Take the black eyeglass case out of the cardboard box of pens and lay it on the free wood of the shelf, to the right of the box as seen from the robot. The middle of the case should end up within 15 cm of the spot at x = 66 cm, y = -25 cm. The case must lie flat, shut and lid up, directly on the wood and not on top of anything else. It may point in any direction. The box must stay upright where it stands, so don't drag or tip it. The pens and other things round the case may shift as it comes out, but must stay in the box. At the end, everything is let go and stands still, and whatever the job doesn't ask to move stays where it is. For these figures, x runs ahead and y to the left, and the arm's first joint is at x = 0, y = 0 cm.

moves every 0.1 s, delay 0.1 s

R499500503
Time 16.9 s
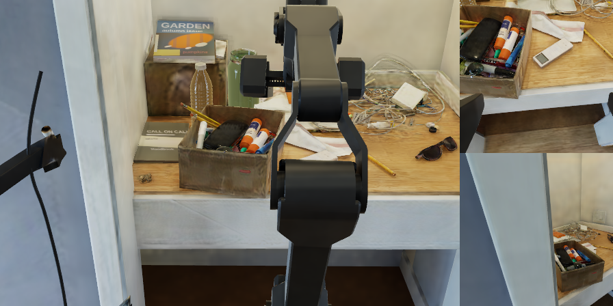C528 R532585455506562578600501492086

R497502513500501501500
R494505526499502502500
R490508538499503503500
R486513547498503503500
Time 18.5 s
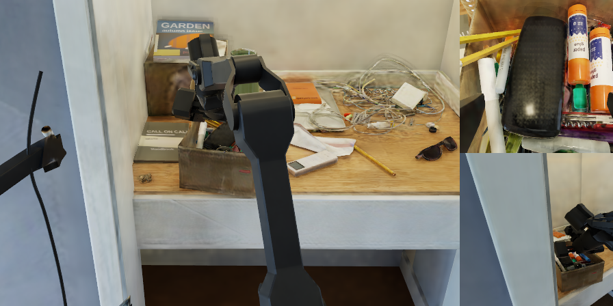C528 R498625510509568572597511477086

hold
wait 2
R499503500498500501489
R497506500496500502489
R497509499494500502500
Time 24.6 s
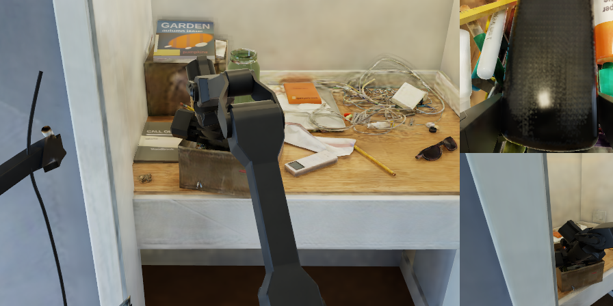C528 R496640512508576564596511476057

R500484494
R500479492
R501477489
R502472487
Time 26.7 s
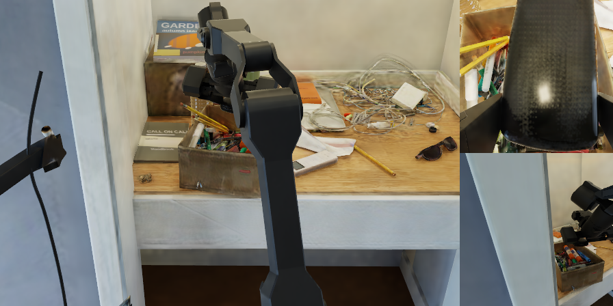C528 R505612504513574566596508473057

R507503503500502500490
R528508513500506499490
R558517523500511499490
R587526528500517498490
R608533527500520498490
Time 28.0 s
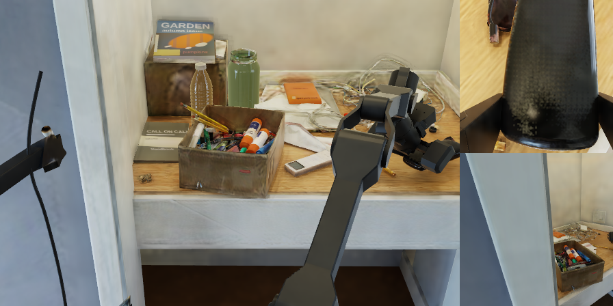C528 R611648502555573540558501419057

R502501500
R498500501
hold
hold
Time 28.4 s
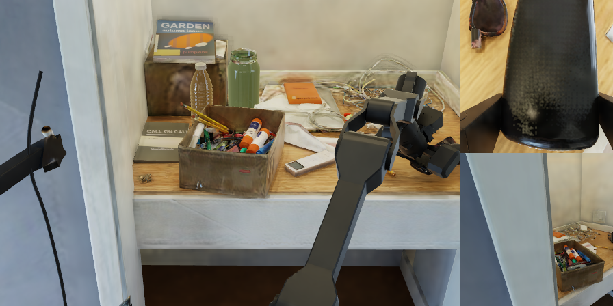C528 R611648503555573541559501419057

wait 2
R500501500
R501503501
R500505501
R501505500
R500506500
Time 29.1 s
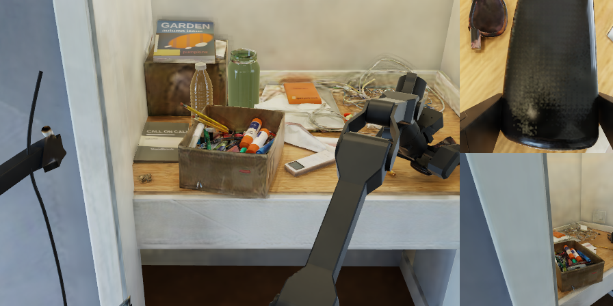C528 R611649503555572541559501419057

R500505501
R501506500
R501505501
R500505501
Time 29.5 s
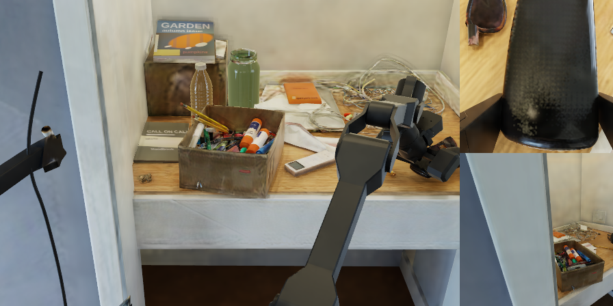C528 R611651503555572541559501419057

R500504500
R500506499
R500506500
R500505500
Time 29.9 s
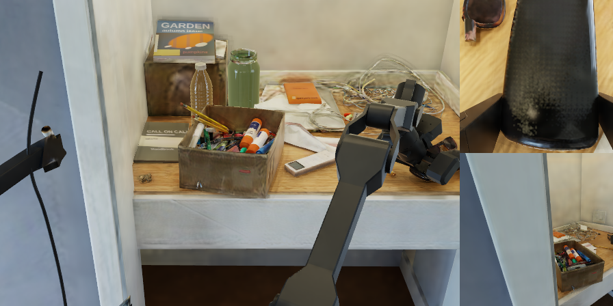C528 R611653503555572541559501419057

R500505499
R500506499
R500506500
R501505500
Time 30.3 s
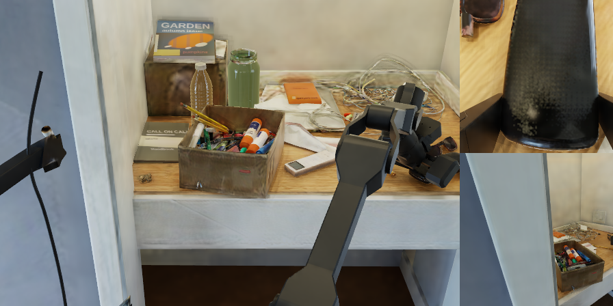C528 R611654503555572541559501419057

R500504500
R500504499
R500506499
R500504500
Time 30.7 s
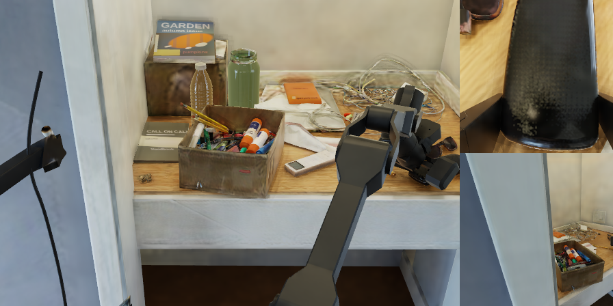C528 R611655503555572542559501419057

R500505499
R500500500
R500500500
hold
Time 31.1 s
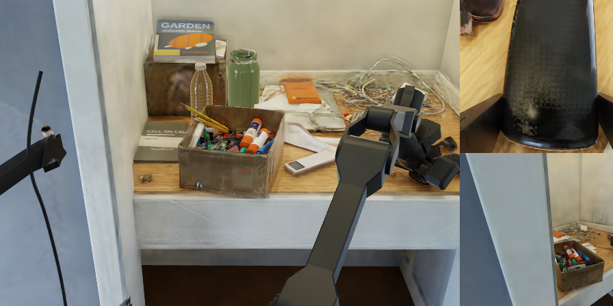C528 R611655503555572541559501419057

hold
hold
R500501500500500500518
R501501499501500500518
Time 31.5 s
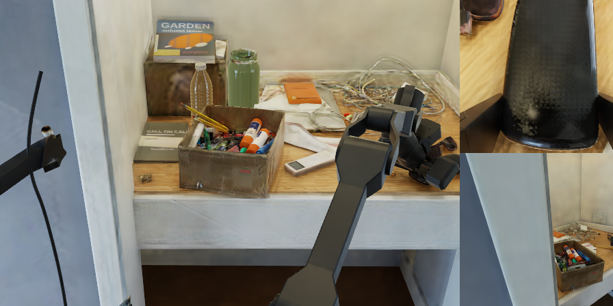C528 R611655504555572541559501419057

R500501500500500500517
hold
hold
hold
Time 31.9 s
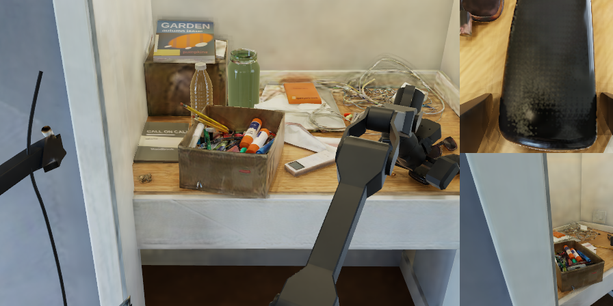C528 R612655504555572541559501419074

R499494497
R497487495
R494477493
R493470491
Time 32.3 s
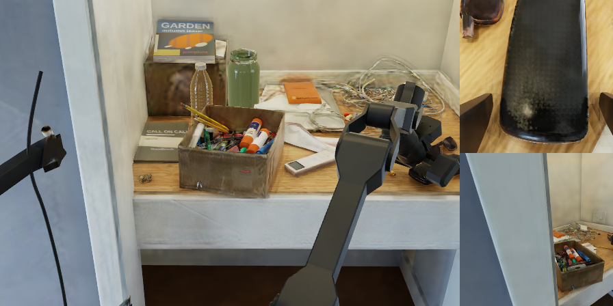C528 R611651502555572541559501419074

R488463488
R485458486
R483460485
R482463486
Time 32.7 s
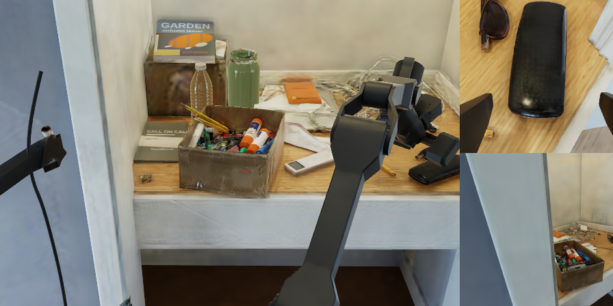C528 R606634497555572542559501419074

R485474489
R488482492
R494492496
R498497499
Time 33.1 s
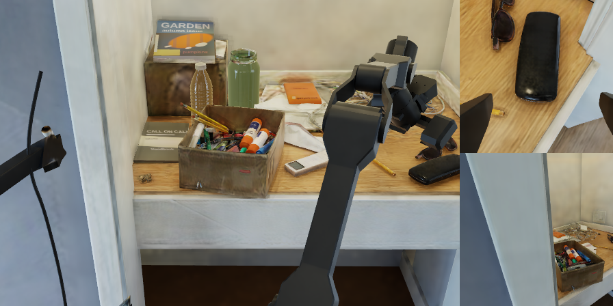C528 R601626494556572542559501419074

hold
hold
hold
hold
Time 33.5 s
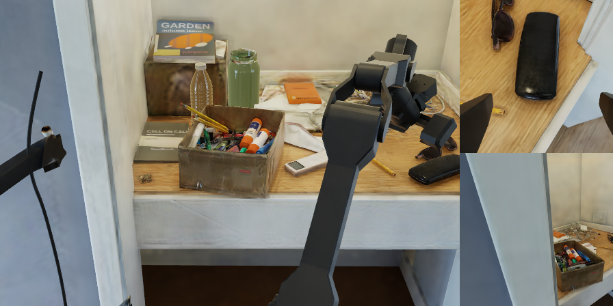C528 R601626494555572542559501419074

hold
hold
hold
hold
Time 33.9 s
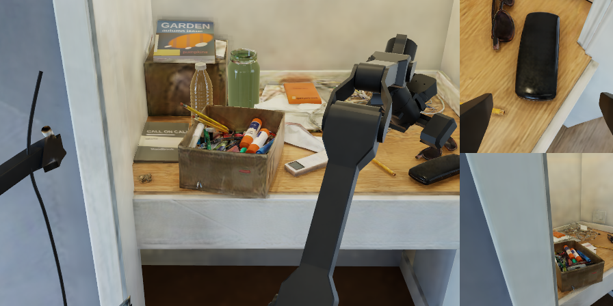C528 R601626494555572542559501419074

hold
hold
hold
hold
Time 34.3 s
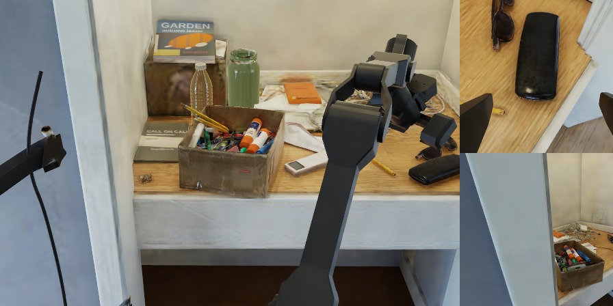C528 R601626494555572542559501419074

done
